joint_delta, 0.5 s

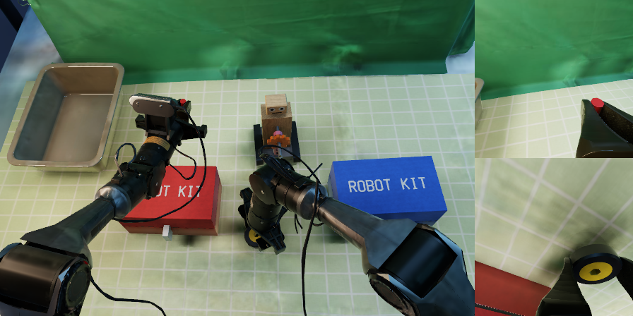R joints 47 123 -94 11 62 100, 275 45 29, -10 16 -98, -86 -52 0, 54. L joints -12 102 -56 0 -24 0, 501 202 176, 94 -18 -30, -19 -98 0, 11. Camera -2 5 851, 49 10 -87, 5 -100 -8

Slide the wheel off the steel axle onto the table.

R485510527554460457459 L500500500500500500489
